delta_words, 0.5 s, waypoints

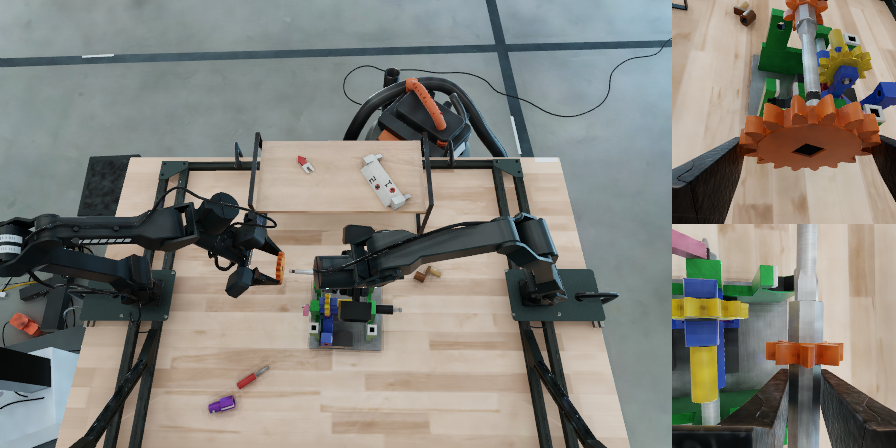R 7 877 297, -26 92 27, 7 -27 96, 16. L -148 879 315, 78 59 -22, -6 -27 -96, 69. Camera 1042, -2 90 43, 100 2 0

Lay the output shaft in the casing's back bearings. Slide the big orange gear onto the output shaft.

R left 6 down 1 away 8 tipaway 1 ccw 1 tipright 1 close 16 L left 1 down 4 near 4 tipnear 2 ccw 2 tipright 1 close 12
